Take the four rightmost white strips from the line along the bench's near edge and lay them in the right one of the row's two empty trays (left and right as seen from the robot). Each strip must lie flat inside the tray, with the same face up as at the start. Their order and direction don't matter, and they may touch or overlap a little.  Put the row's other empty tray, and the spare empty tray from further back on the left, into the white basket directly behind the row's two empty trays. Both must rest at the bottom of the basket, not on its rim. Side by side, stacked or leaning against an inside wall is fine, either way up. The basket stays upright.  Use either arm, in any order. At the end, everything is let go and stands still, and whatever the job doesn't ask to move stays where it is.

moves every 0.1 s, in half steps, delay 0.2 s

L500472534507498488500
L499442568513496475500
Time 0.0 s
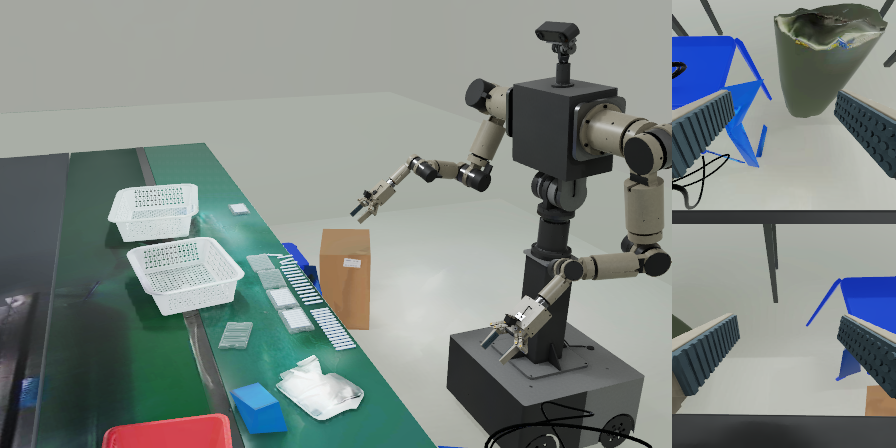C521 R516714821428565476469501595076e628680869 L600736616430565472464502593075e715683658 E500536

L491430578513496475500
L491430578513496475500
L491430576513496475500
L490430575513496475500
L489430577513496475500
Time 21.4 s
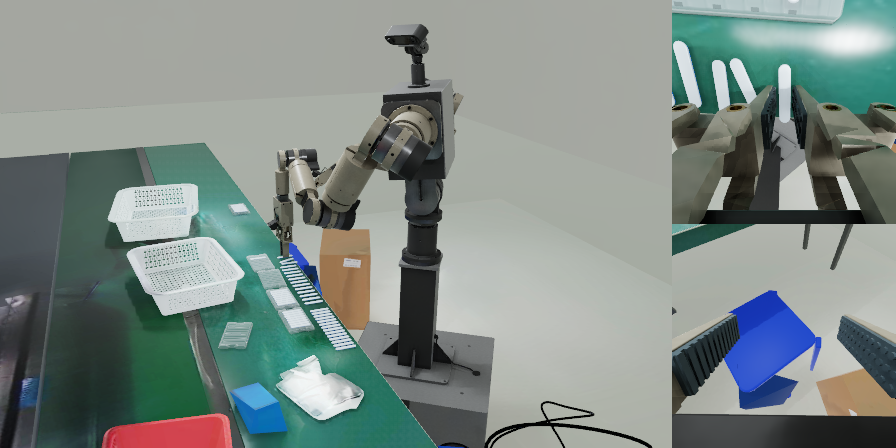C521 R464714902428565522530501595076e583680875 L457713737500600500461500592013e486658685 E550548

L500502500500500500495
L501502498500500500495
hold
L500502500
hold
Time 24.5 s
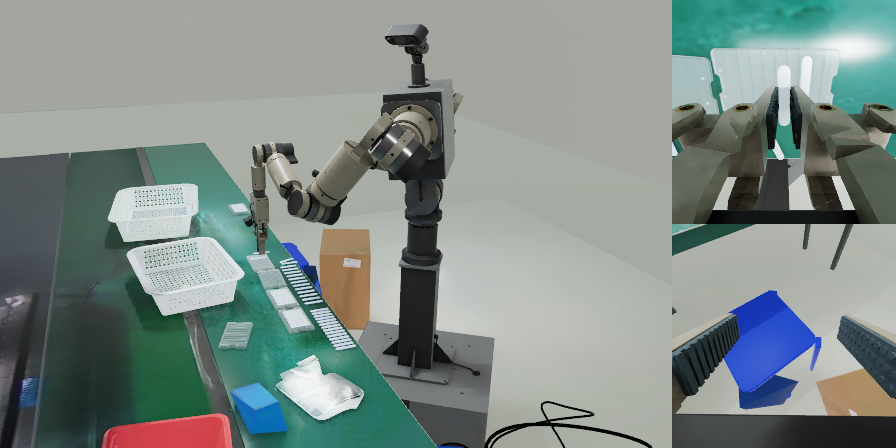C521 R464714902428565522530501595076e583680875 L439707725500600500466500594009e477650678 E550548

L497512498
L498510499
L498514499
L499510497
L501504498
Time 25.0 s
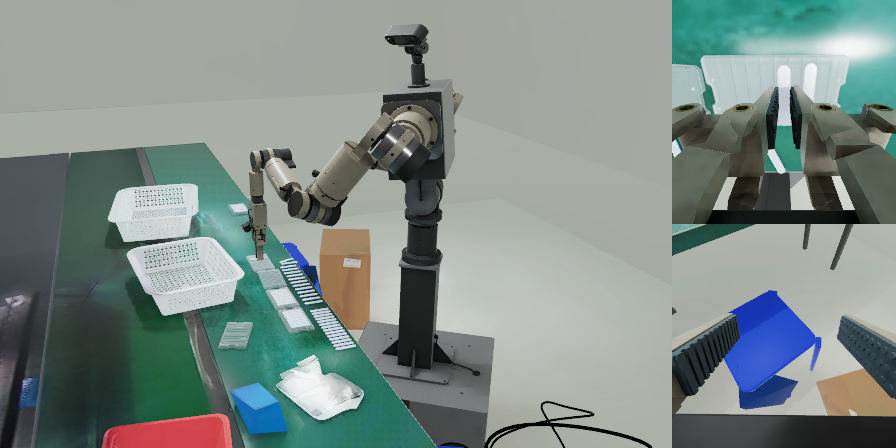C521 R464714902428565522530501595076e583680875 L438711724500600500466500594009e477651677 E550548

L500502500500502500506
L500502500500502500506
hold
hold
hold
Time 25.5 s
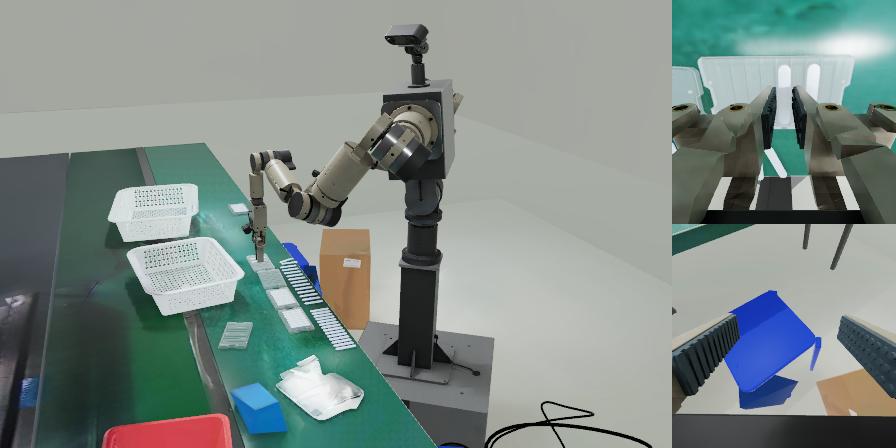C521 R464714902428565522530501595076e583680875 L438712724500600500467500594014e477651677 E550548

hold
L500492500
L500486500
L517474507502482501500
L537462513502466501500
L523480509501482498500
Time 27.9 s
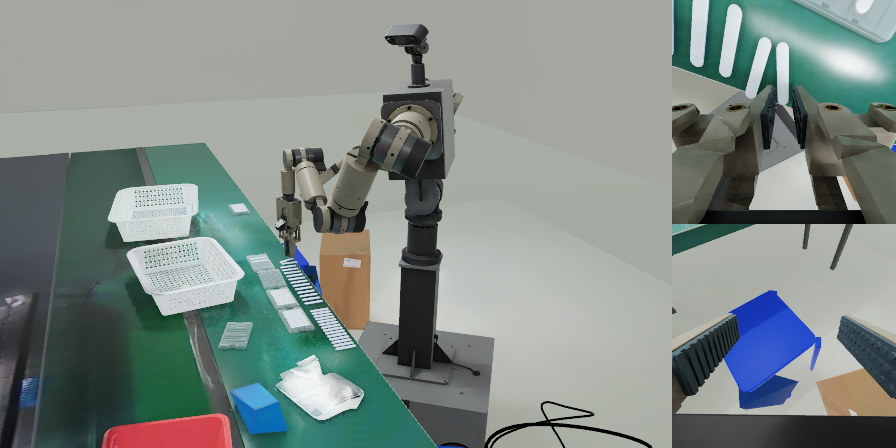C521 R464714902428565522530501595076e583680875 L462712732500600500435500576014e493664686 E550548

L503508499e489498485
L503504499e487496484
L497502498500500500495
L498502499500498500495
hold
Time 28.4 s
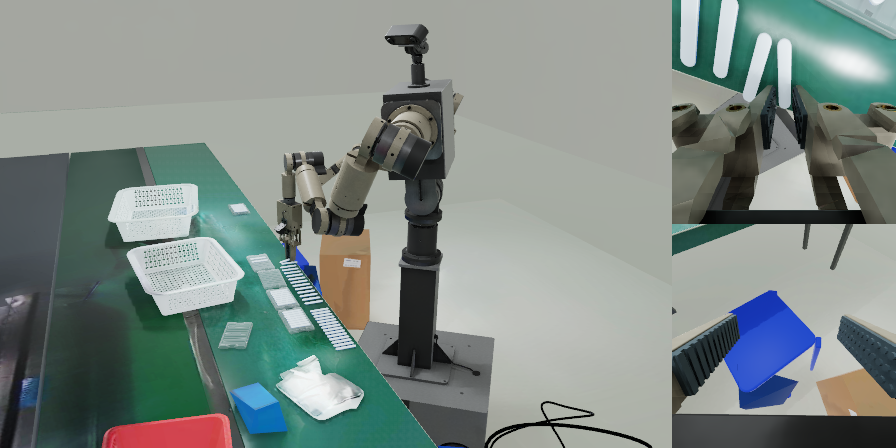C521 R464714902428565522530501595076e583680875 L462714731500600500435500576013e492664683 E550548

hold
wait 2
L500494500e488494492
L500486500e485492494
L488474492500510500500
L481468489500518500500
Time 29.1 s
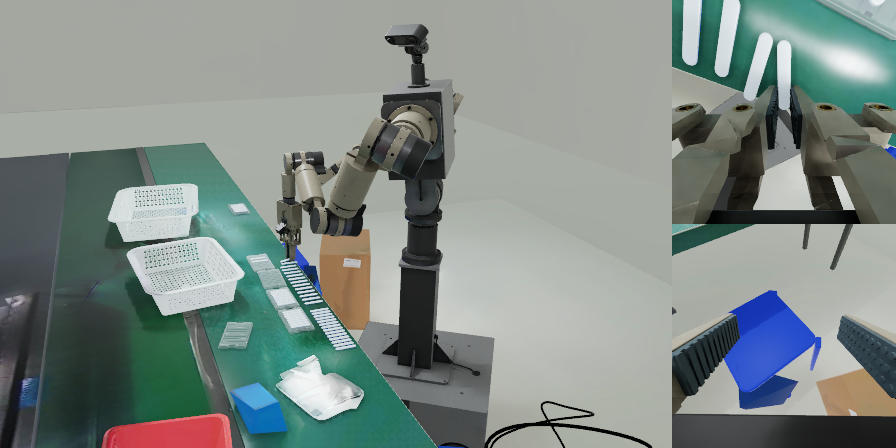C521 R464714902428565522530501595076e583680875 L462713731500600500434500575009e490663682 E550548

L470466484502518501500
L463466477502518501500
L459466475499518502500
L459466475499518502500
L477480487500508500500
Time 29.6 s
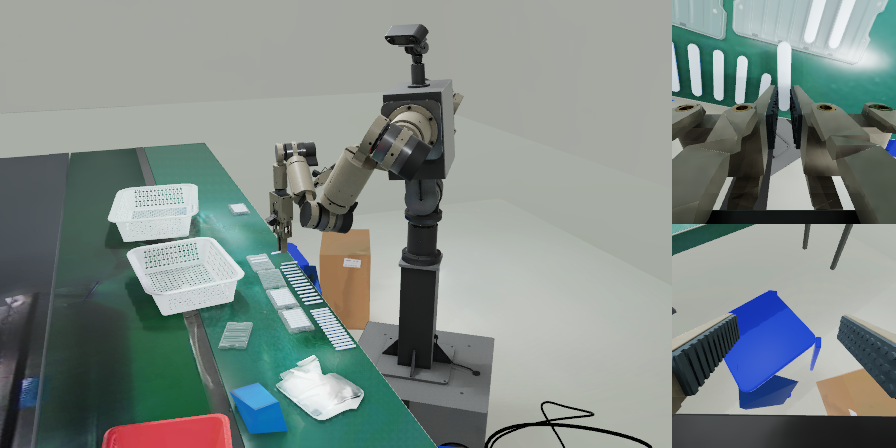C521 R464714902428565522530501595076e583680875 L454703726500600500450500586009e483658680 E550548

L495496497e490490490
Le493494493
hold
hold
hold
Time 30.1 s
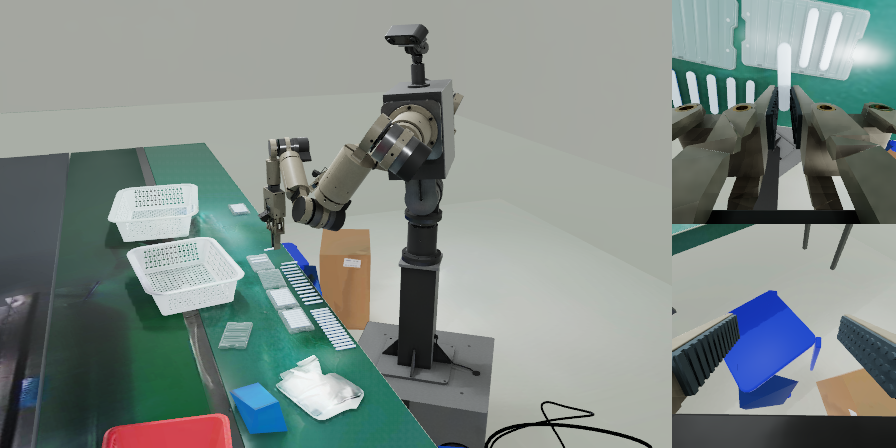C521 R464714902428565522530501595076e583680875 L452701724500600500453500588009e479654677 E550548

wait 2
L489504495500504500500
L481508489500508500500
L480508486500508500500
L482514488500508500500
L484520489500506500500
L486520488500506500500
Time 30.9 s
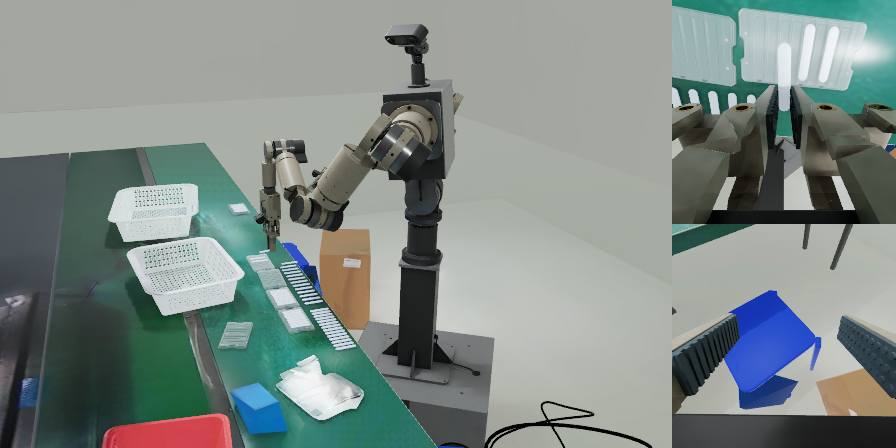C521 R464714902428565522530501595076e583680875 L447703722500600500459499591009e478653674 E550548

L490516490
L492518494498506499500
L493522495498510499500
L493520495500508500500
L498510496
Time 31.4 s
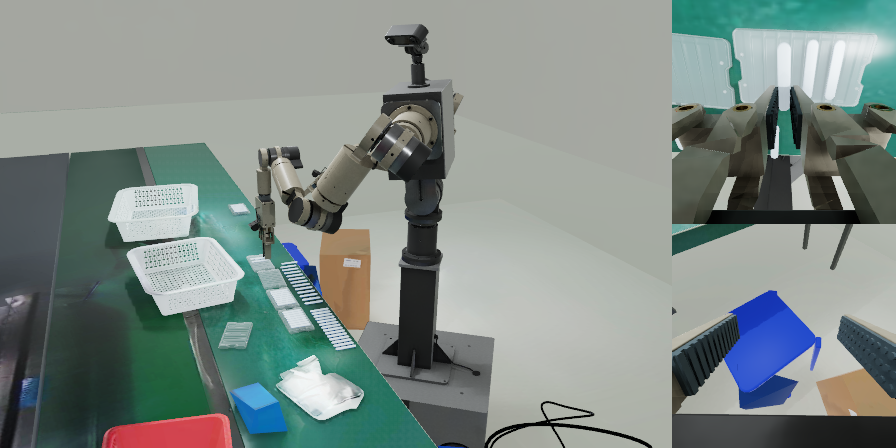C521 R464714902428565522530501595076e583680875 L444709720500600500465500594009e478654672 E550548

L499508497
L498512499
L499510497
L501506498
L500502500500500500506
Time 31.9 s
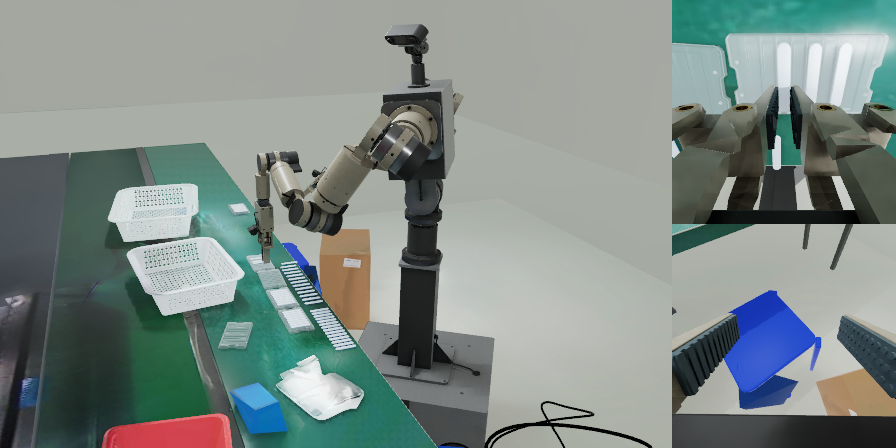C521 R464714902428565522530501595076e583680875 L444711720500600500466500594009e478654670 E550548

L500502500500500500506
hold
hold
hold
hold
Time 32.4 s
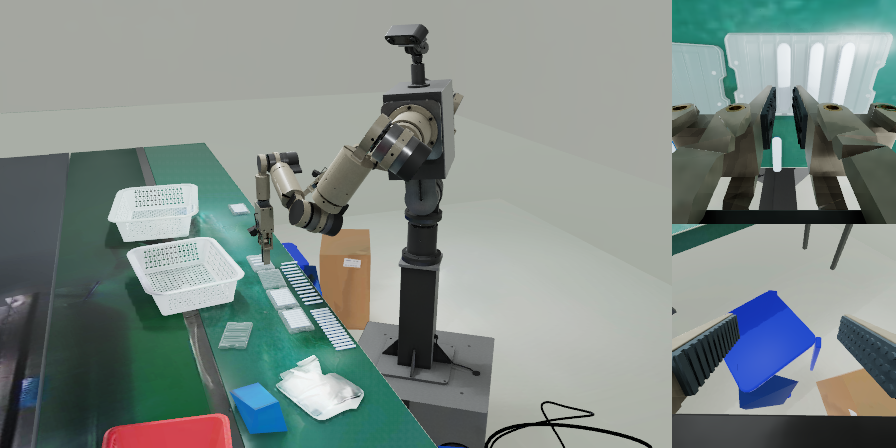C521 R464714902428565522530501595076e583680875 L444712720500600500466500594014e478654671 E550548

L500494500
L500486500
L518472505
L538462512500504500500
L523478509
L503496502
hold
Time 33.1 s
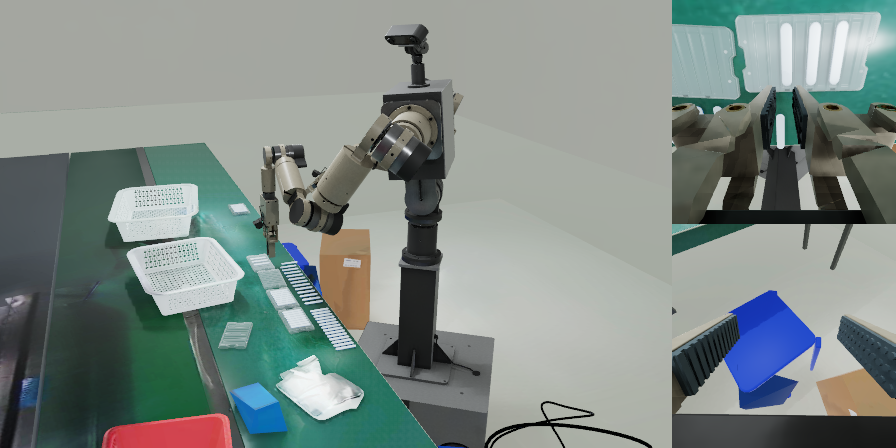C521 R464714902428565522530501595076e583680875 L449706721500600500468500595014e479655672 E550548

hold
L527512506e513518502
L580530518e542546507
L589532519e546548507
L544514511e522522503
L509502501
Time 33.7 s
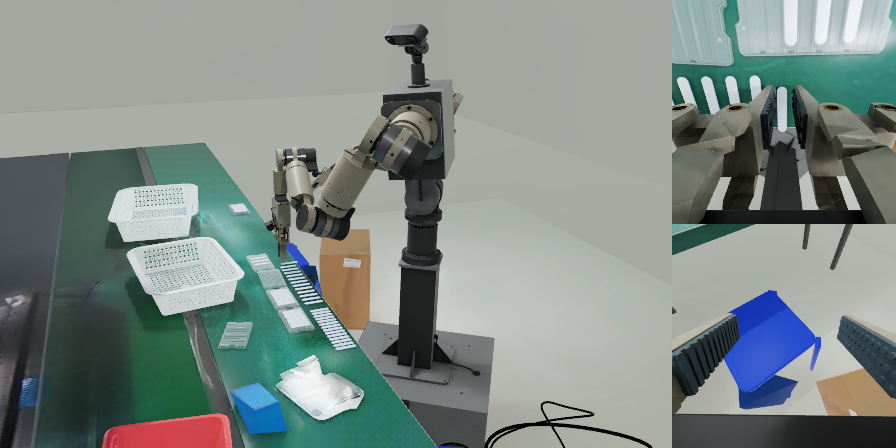C521 R464714902428565522530501595076e583680875 L461710724500600500468500595014e483660673 E550548

hold
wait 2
L500510500
L500520500
L501518498
L501512498
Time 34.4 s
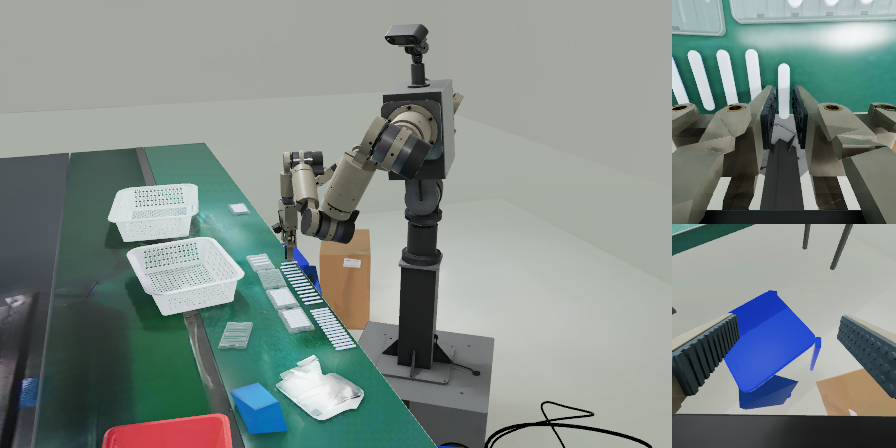C521 R464714902428565522530501595076e583680875 L462712724500600500468500595014e486662673 E550548

L500506500
L500504500e512508508
L500504500500500500495e513510509
L502502501500500500495
hold
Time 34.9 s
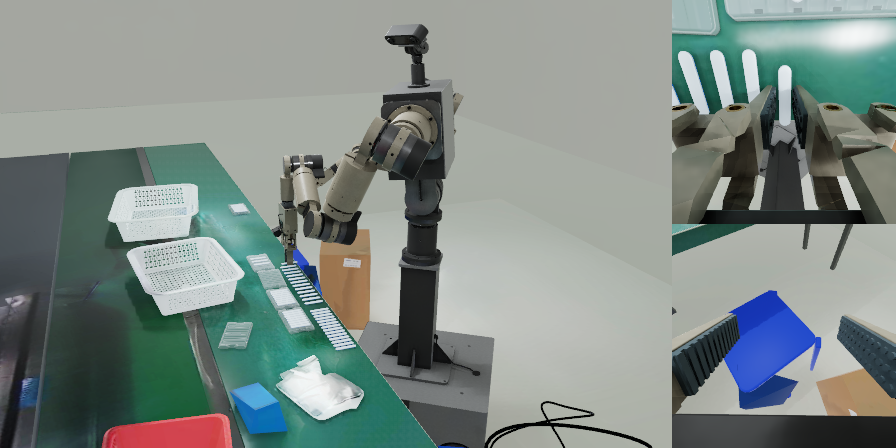C521 R464714902428565522530501595076e583680875 L462714724500600500468500595013e487664673 E550548

hold
L500502500500500500495
L500502500500500500495
L500494500
L500486500
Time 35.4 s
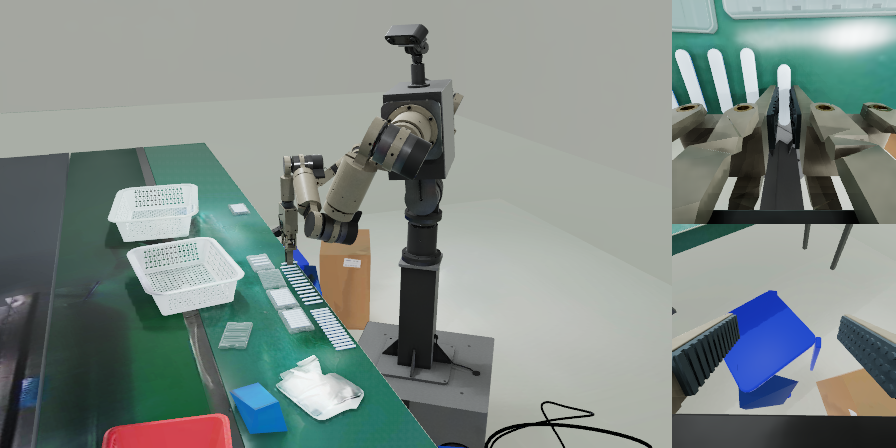C521 R464714902428565522530501595076e583680875 L462714724500600500468500595009e487664673 E550548

L489474495
L479466488
L468464483
L460464480
L457464478500498500492
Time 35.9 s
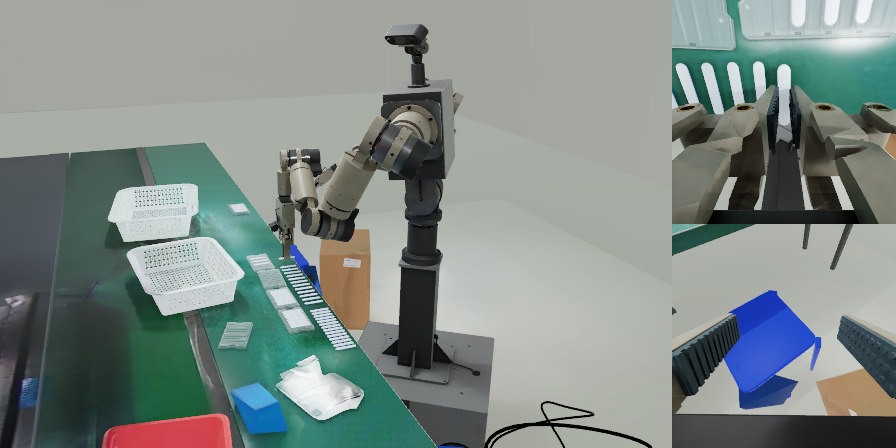C521 R464714902428565522530501595076e583680875 L458707721500600500468500595009e484661673 E550548

L456464475
L476480486
L494496498
hold
hold
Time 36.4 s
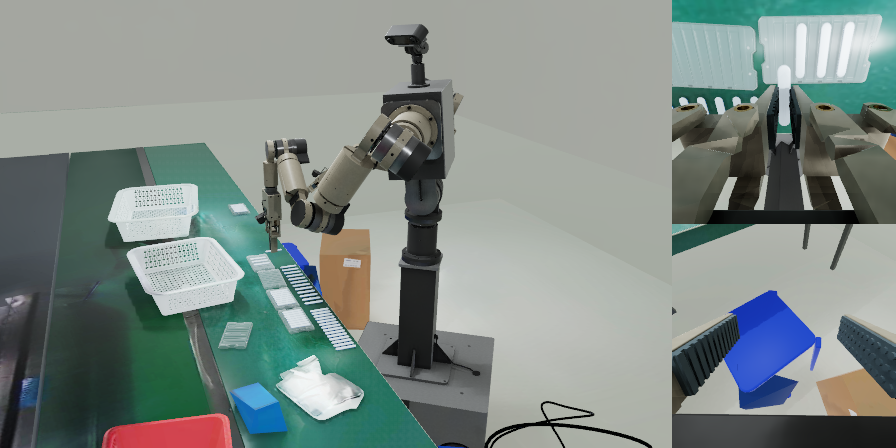C521 R464714902428565522530501595076e583680875 L450701717500600500467500594009e479655671 E550548

hold
L492504494
L481508489
L477508487
L482514488
L485520490
L485520490
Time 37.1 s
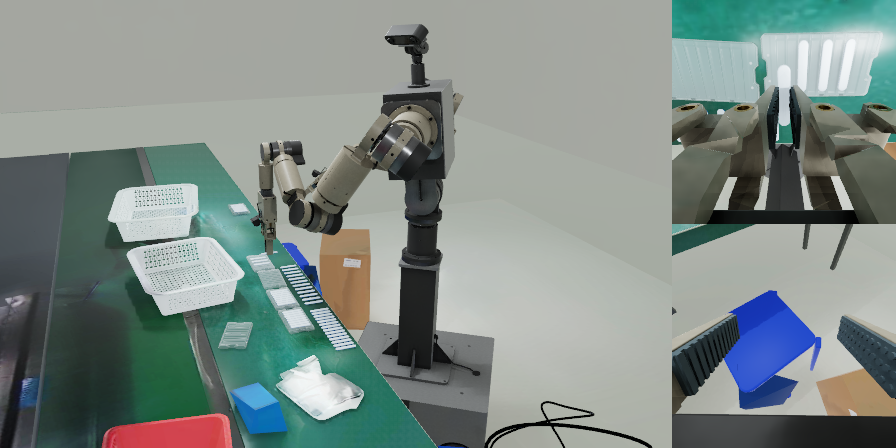C521 R464714902428565522530501595076e583680875 L446703715500600500467500595008e478655669 E550548

L488516492
L492518494
L492524494
L493522495
L498516496
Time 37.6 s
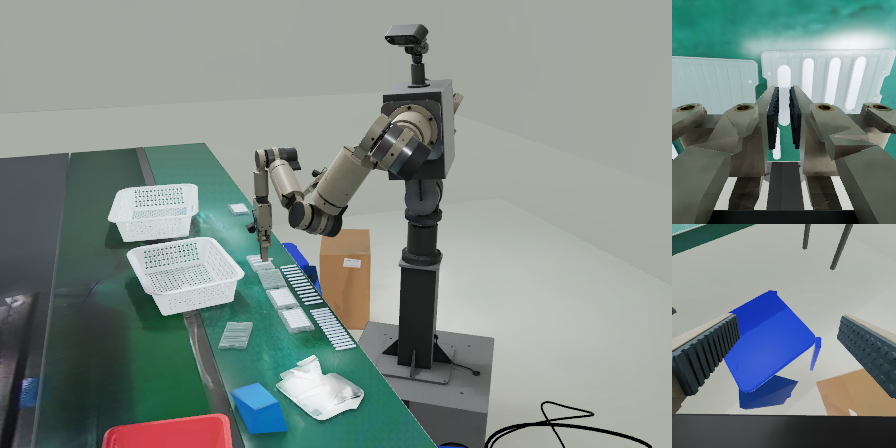C521 R464714902428565522530501595076e583680875 L443708713500600500467500595009e478655667 E550548

L499514497
L500510500
L500506500
L500502500500500500514
L501500498500500500509
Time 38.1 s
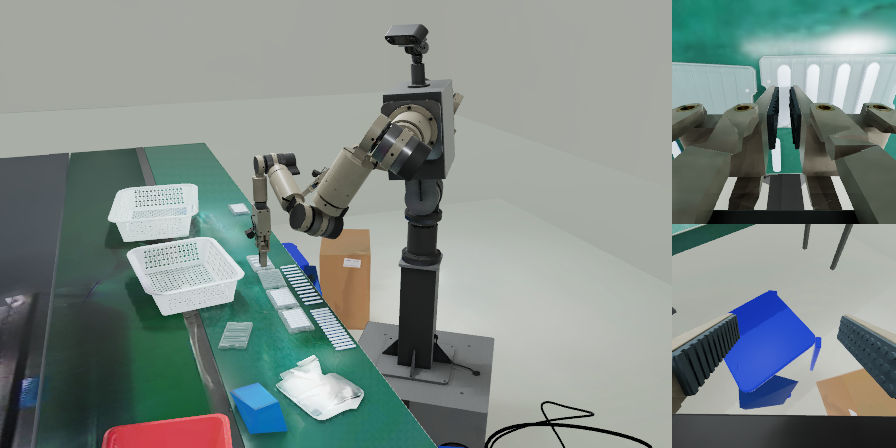C521 R464714902428565522530501595076e583680875 L442711713500600500467500594009e479656666 E550548

L501502498500500500506
hold
hold
hold
L500494500
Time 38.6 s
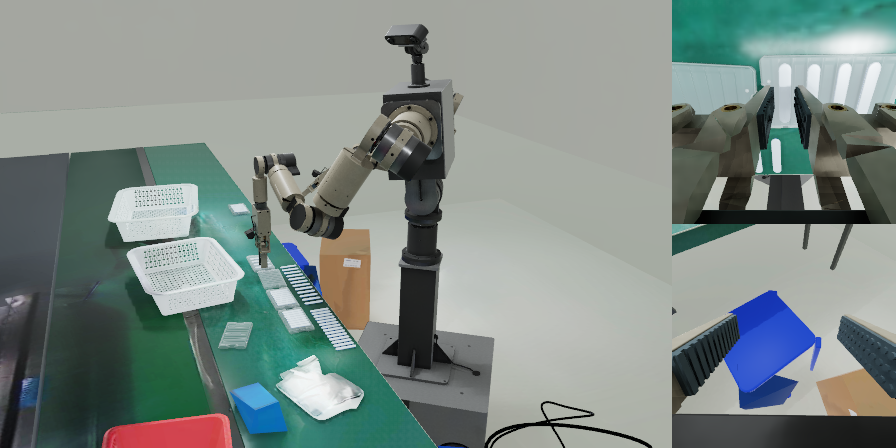C521 R464714902428565522530501595076e583680875 L442711713500600500467500594017e479656666 E550548

L500486500
L504480491500518500540
L508478481500534500540
L509478477500536500540
L509478477500536500529
L507478476500536500517
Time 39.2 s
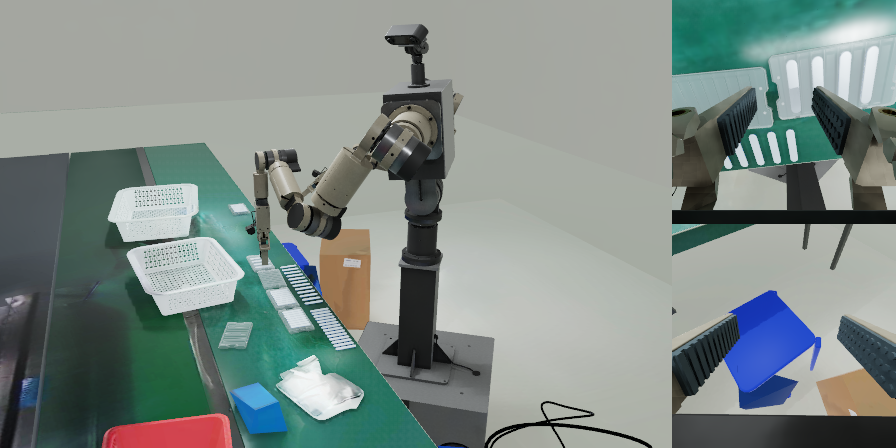C521 R464714902428565522530501595076e583680875 L444706709500600500488500599058e477654662 E550548

L509478477500536500507
L507478478502536501500
L509478477502536501500
L505488486500520500500
Le493492493
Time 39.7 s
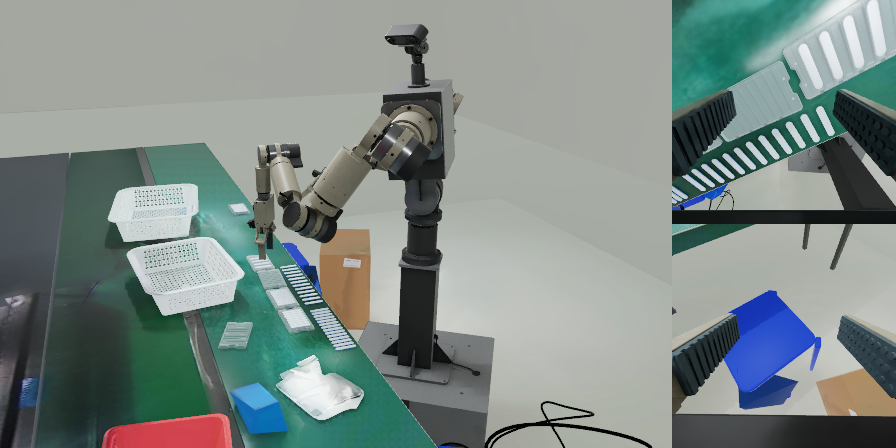C521 R464714902428565522530501595076e583680875 L447700703500600501524499597074e475652656 E550548

hold
hold
hold
hold
L500502500499502502500e498500499
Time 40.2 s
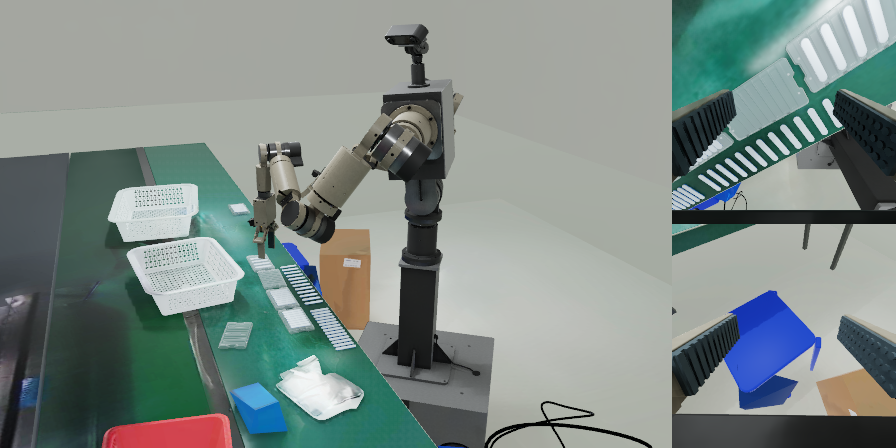C521 R464714902428565522530501595076e583680875 L447700703500600501526499597074e474650653 E550548

L499504497499510502500e498498492
L497508493500522500500e499496484
L497510491499534502500e497494476
L501512488499540502500e496490471
L503516485499546502500e497490466
L504518481499550502500e499488463
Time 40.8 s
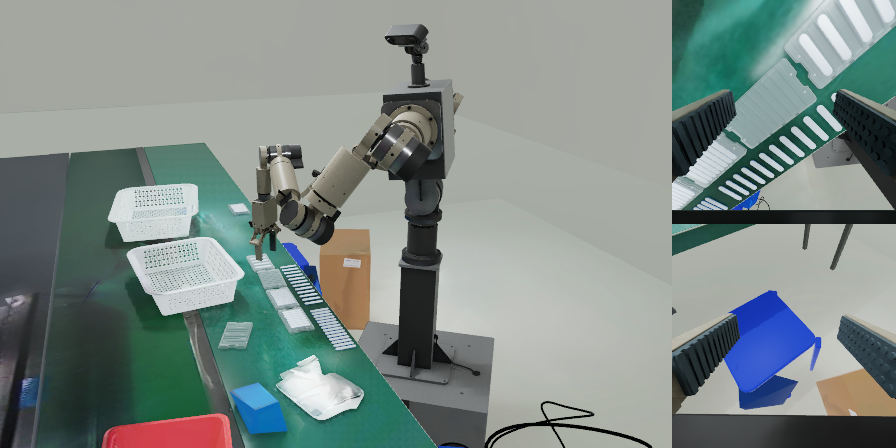C521 R464714902428565522530501595076e583680875 L447702701499600500549500587074e473649649 E550548

L506518480499550502500e499486463
L509520480497550501500e498486464
L512520479498550499500e499484466
L511518481498546499500e501484467
L512516482498540499500e501486474
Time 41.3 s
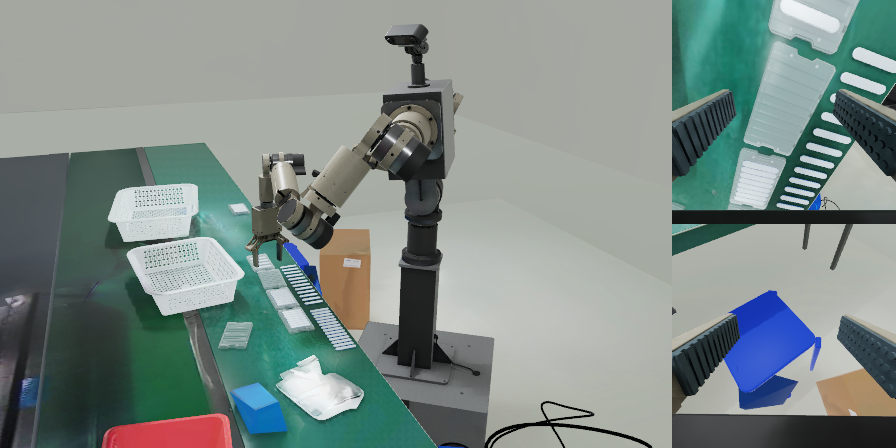C521 R464714902428565522530501595076e583680875 L448707696498600501585501553074e473645639 E550548

L511512483499534497500e501488477
L510510485499524497500e501492484
L506506492500512500500e501496488
L504504498e499498497
hold
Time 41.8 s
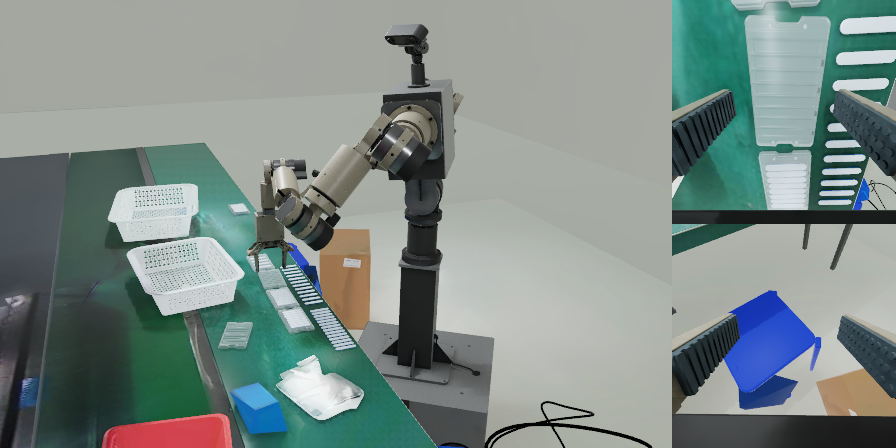C521 R464714902428565522530501595076e583680875 L451709692500600501596500529074e473642634 E550548

hold
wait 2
L501512498
L501524498
L501526498e518538512
L501524498e520542516
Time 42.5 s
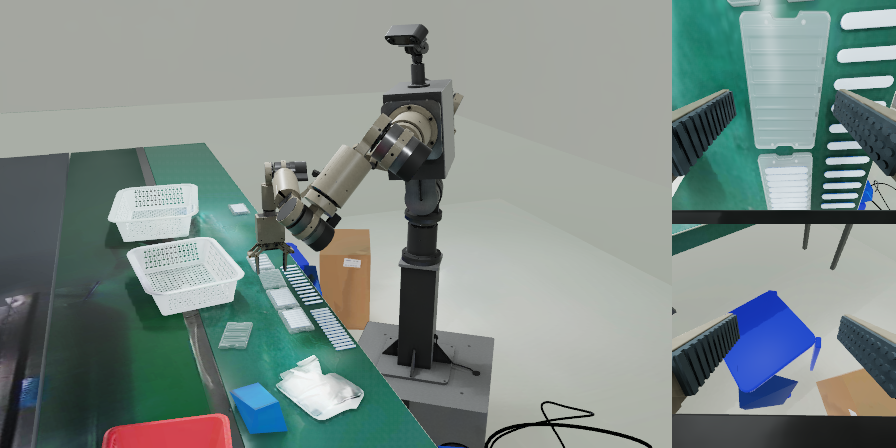C521 R464714902428565522530501595076e583680875 L451712692500600501596500528074e474644633 E550548

L505518503
L502508501
L500504500498500499483
L500502500498500499483e504512508
L500500500500500500487e507512505
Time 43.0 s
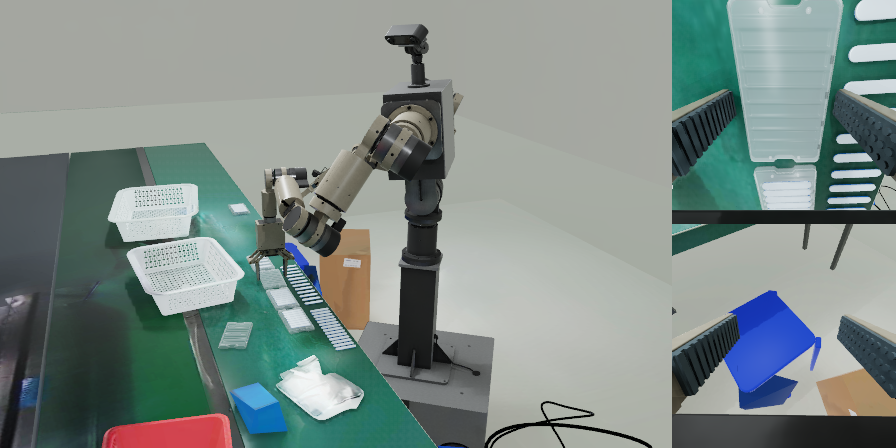C521 R464714902428565522530501595076e583680875 L451716692500600500596500528071e477649635 E550548

L502500501502500501491
L500500500500502500491
L500502500498500499491
L500490500
L500480500
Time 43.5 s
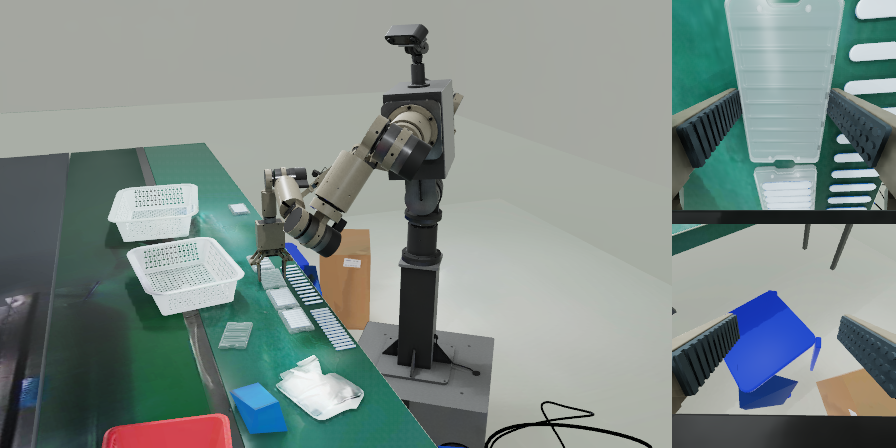C521 R464714902428565522530501595076e583680875 L451716692500600500596500528066e477649636 E550548

L492454497
L484430491502498501490
L474430489502496501490e483474503
L469436486500494500490e481472506
L461442483
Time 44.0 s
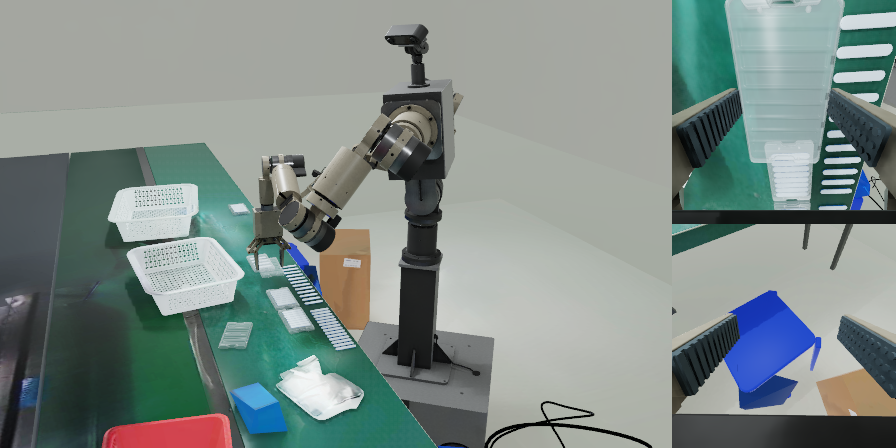C521 R464714902428565522530501595076e583680875 L448702690500600500596500530066e474643636 E550548

L453444477501496503490
L451448476
L451452476500496500490
L472474488
L494496498
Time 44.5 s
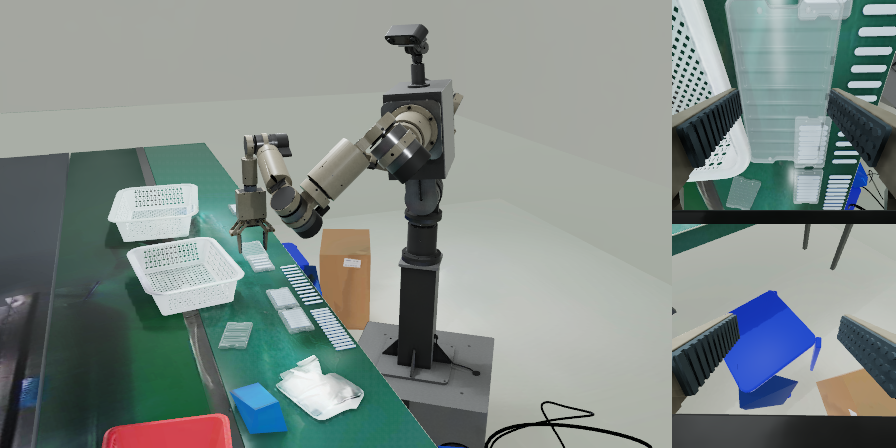C521 R464714902428565522530501595076e583680875 L436687684500600500594500534066e469635636 E550548

hold
hold
L494500501e501502503
L474500502502498504490e499502509
L447500503505494506490e498502513
L430500500507490507490e495502521
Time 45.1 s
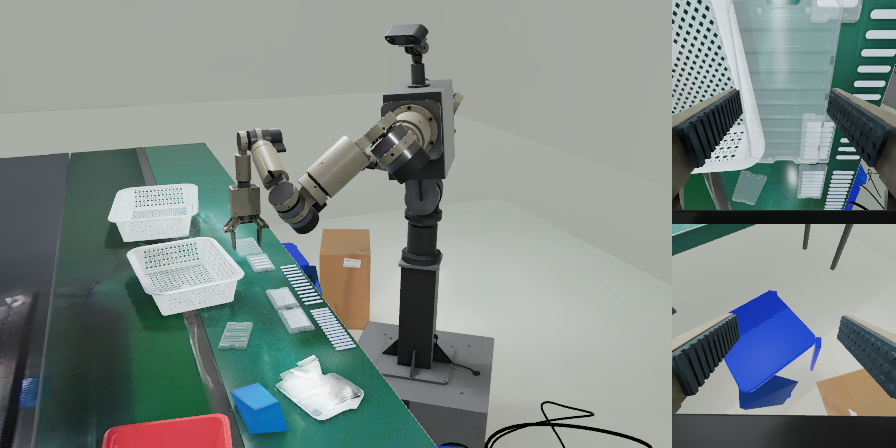C521 R464714902428565522530501595076e583680875 L432686684498600501594502535066e468633637 E550548

L418502492506488509490e495504525
L414508484504488508490e496504531
L417514477503490507490e493504534
L428524467502492504490e495504535
L441534462500492500490e497504537
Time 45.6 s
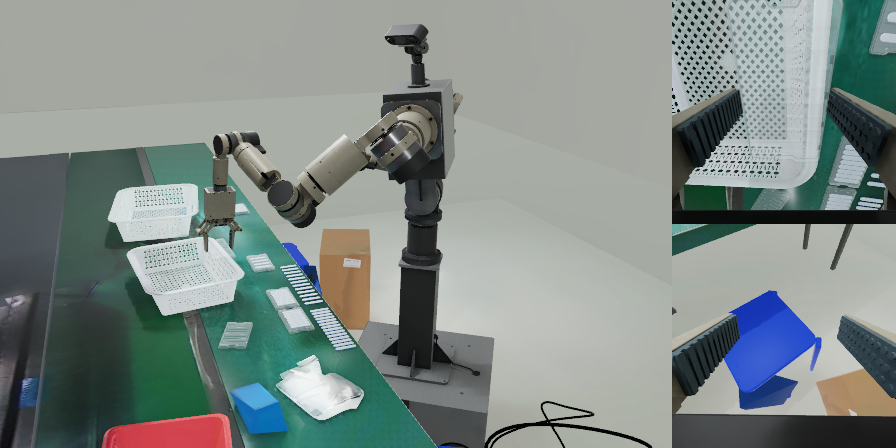C521 R464714902428565522530501595076e583680875 L409688680490599505589507544066e467634644 E550548

L458542462497494498490e496502538
L475548466496498495490e498502535
L492552470497502491490e498500535
L504550476497504491490e500500532
L511544484496504492490e501504523
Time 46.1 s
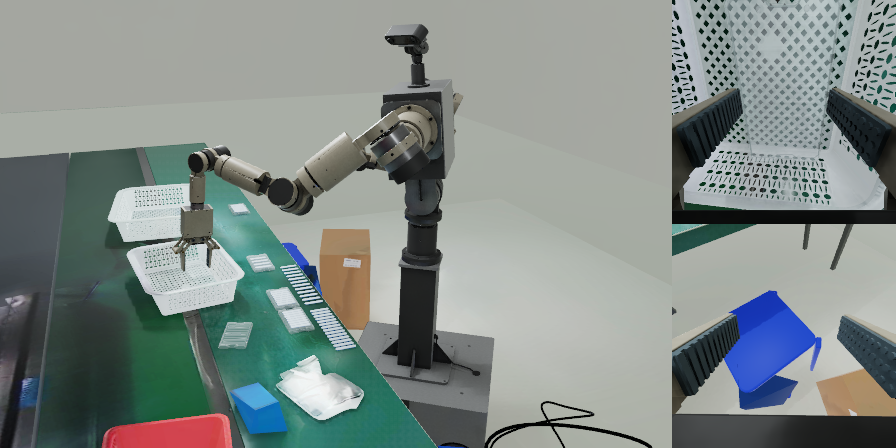C521 R464714902428565522530501595076e583680875 L399700669493600502588506547066e466634653 E550548

L514534490497504493490e500502517
L509520497499504494490e499500512
L504508501e498496506
hold
hold
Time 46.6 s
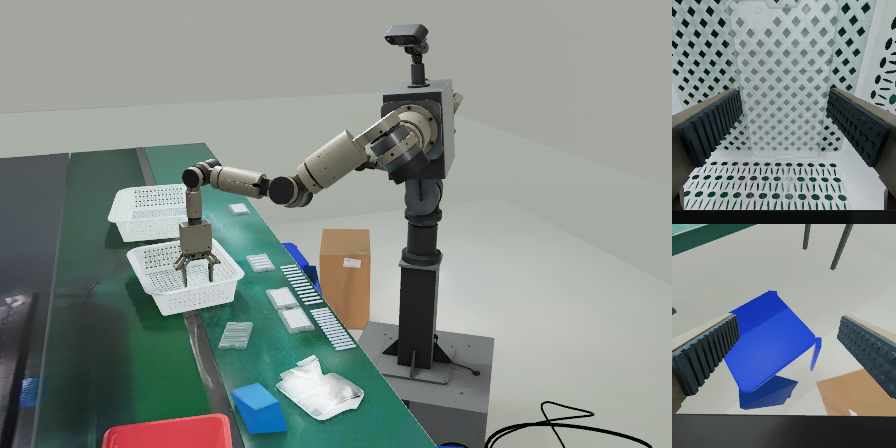C521 R464714902428565522530501595076e583680875 L401708667498600500590502544066e466634658 E550548

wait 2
L501512498
L501524498
L501518498
L500516500
L500520500
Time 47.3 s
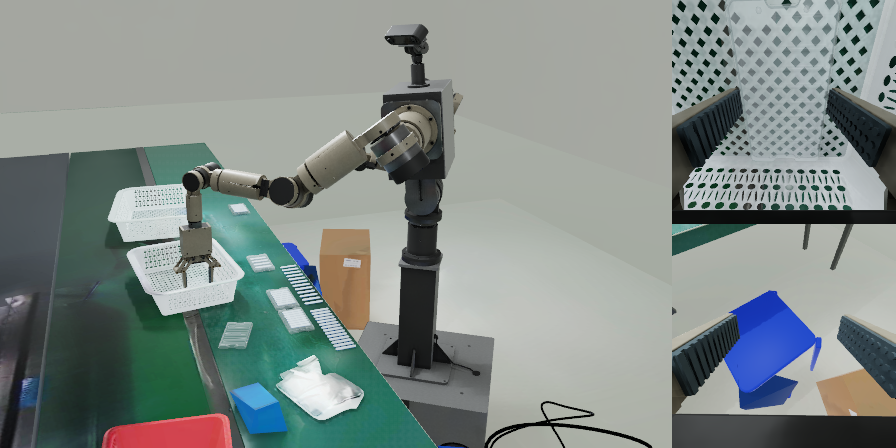C521 R464714902428565522530501595076e583680875 L401711667498600500590502544066e466634658 E550548

L502514501
L502508501
L500504500500500500514
L500502500500500500510
L502502501500500500508
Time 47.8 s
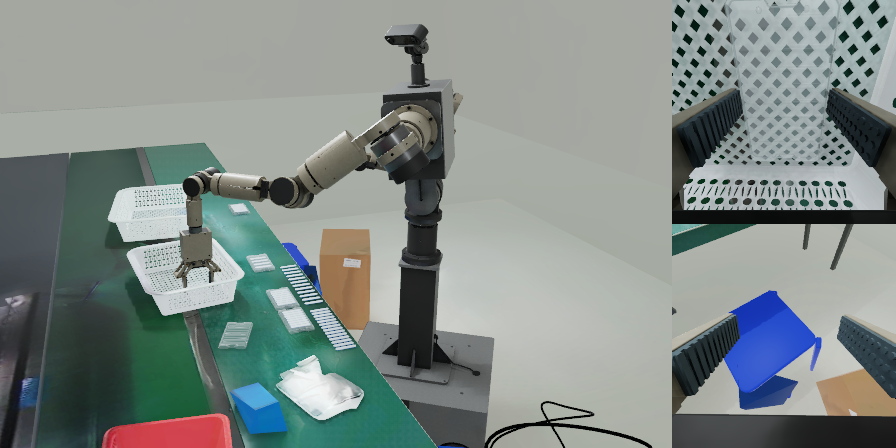C521 R464714902428565522530501595076e583680875 L401714667498600500590502544067e466635658 E550548

hold
hold
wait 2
L500490500
L500480500
L498444499
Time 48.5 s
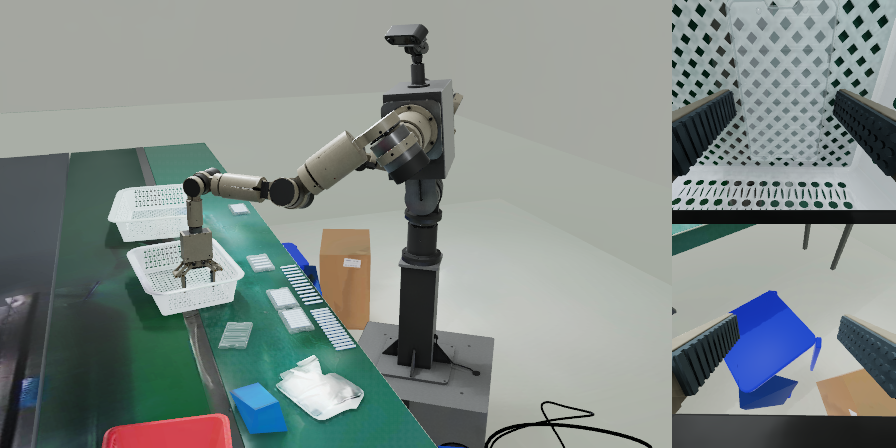C521 R464714902428565522530501595076e583680875 L401713667498600500590502544074e466634658 E550548

L498412499
L506406487500518500500
L514406473500534500500
L523420455500534500500
L532432442501534498500
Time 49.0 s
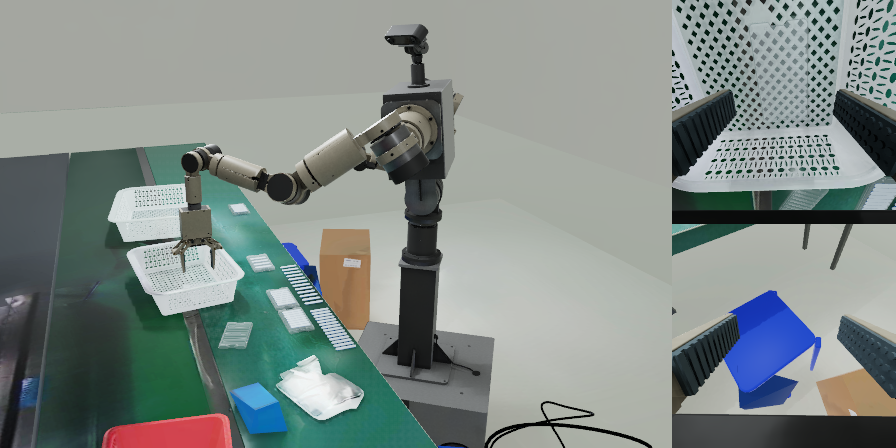C521 R464714902428565522530501595076e583680875 L403692664499600500595501531074e465631654 E550548

L535434434500524500500
L537430431499514502500
L522462461500508500500
L501494491e500494486
hold
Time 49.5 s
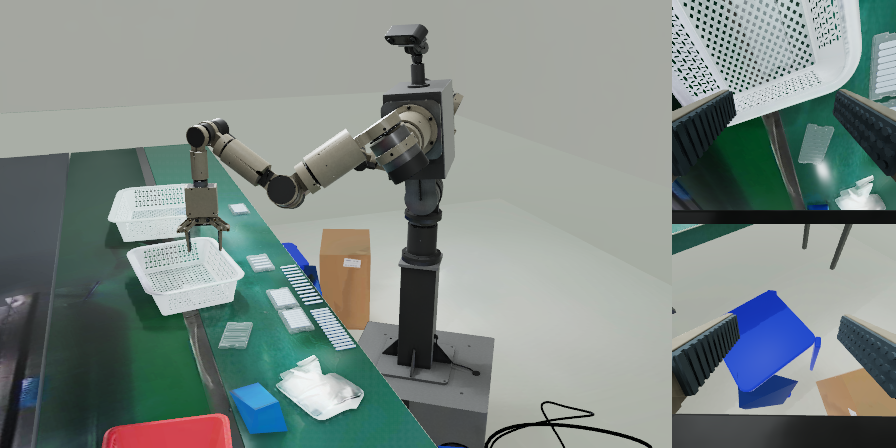C521 R464714902428565522530501595076e583680875 L412675649499600500599501512074e466629643 E550548

hold
hold
hold
L503510495e504508498
L510536478503504499500e514528490
L522566454507510497500e527552482
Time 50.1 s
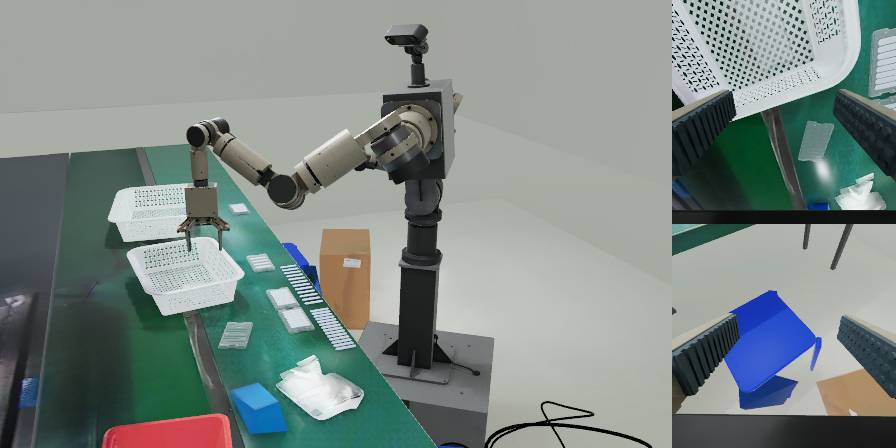C521 R464714902428565522530501595076e583680875 L412676648499600501599501512074e468631640 E550548

L536586430507510497500e540568474
L549596410503510499500e554578467
L562596395500510500500e564578466
L572586387497508501500e567568466
L573570393494506501500e565556469
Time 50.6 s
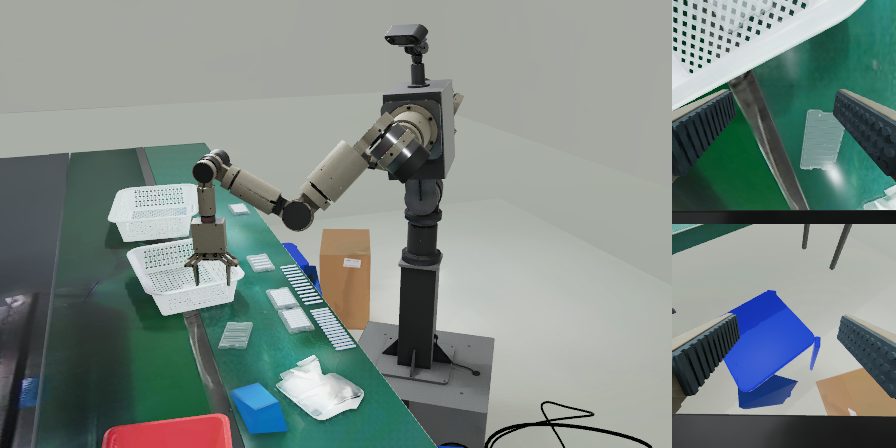C521 R465714902428565522531501595076e584680875 L422699628500600504600500501074e478646635 E550548

L562548412494504498500e550538476
L542526446494502498500e529520486
L515510481e512508496
hold
hold
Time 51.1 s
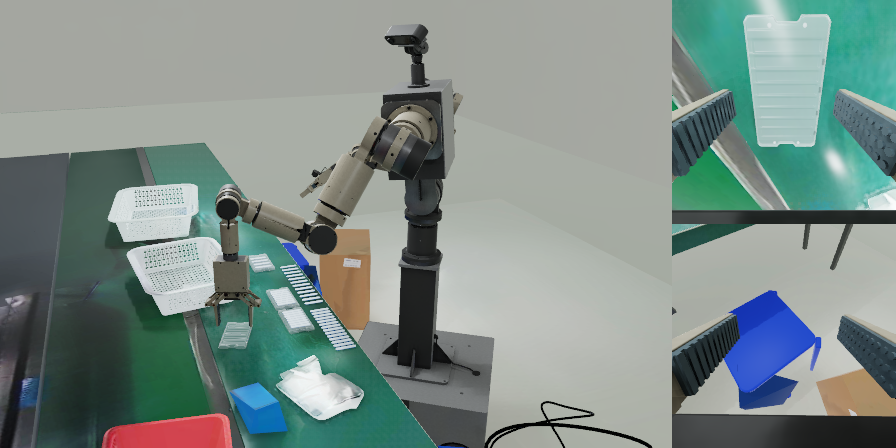C521 R464714902428565522530501595076e583680875 L436710608500600500600500498074e490657629 E550548

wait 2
L500512500
L500524500
L502516501
L502514501
L500520500
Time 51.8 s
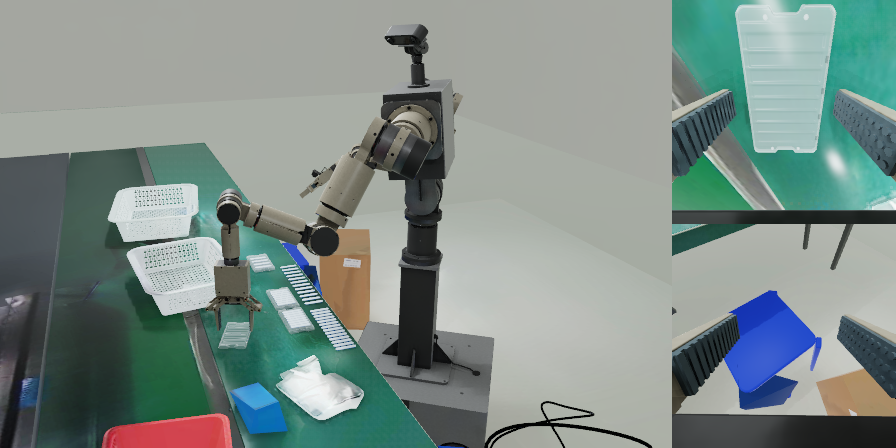C521 R464714902428565522530501595076e583680875 L436713608500600500600500497074e491658629 E550548

L500514500
L500508500
L500504500500500500483
L500500500500500500483
L500500500500500500487
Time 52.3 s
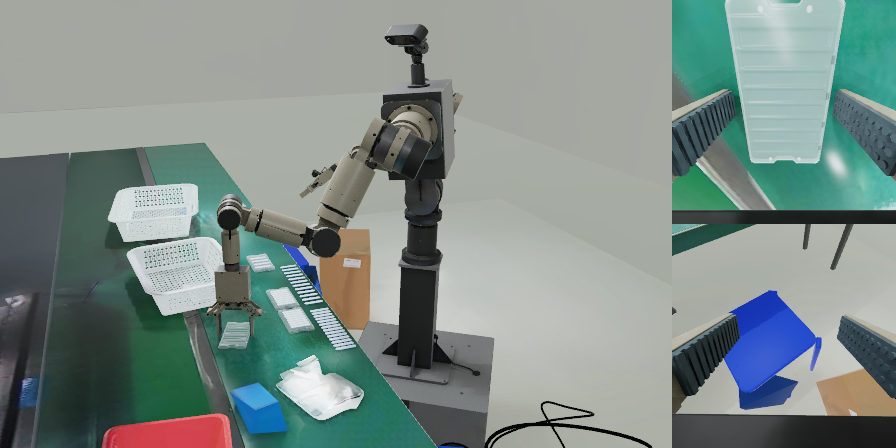C521 R464714902428565522530501595076e583680875 L436716608500600500600500497071e492659629 E550548

L500500500500500500491
L500500500500500500491
L500500500500500500491
L500490500
L500480500
L494454508502496501490
L489430516502490501490
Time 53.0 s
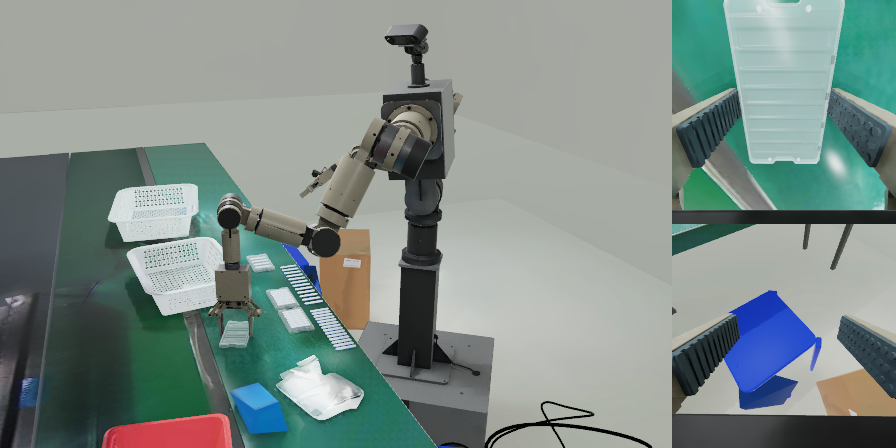C521 R464714902428565522530501595076e583680875 L437714608500600500600500497066e490657630 E550548

L481430524500488500490
L478434529499490502490
L474440538501490503490
L471446546502490501490
L471448546500490500490
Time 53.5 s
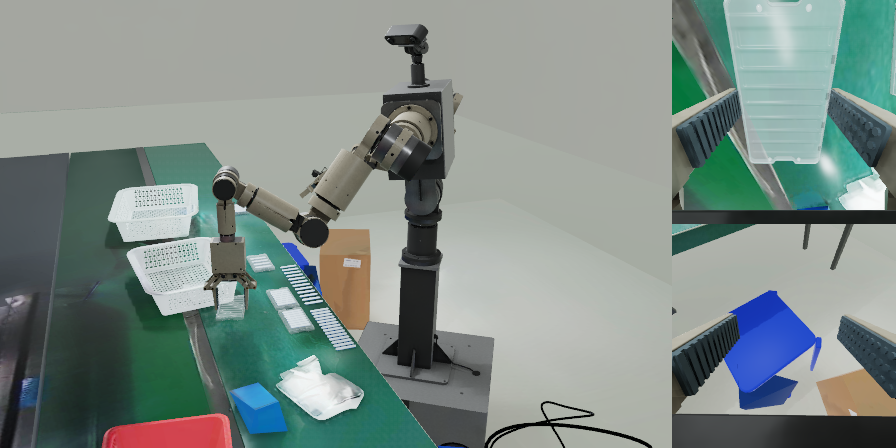C521 R464714902428565522530501595076e583680875 L432696615500600500600500508066e483651633 E550548

L470452547499490502490
L482474526
L497494505
hold
hold
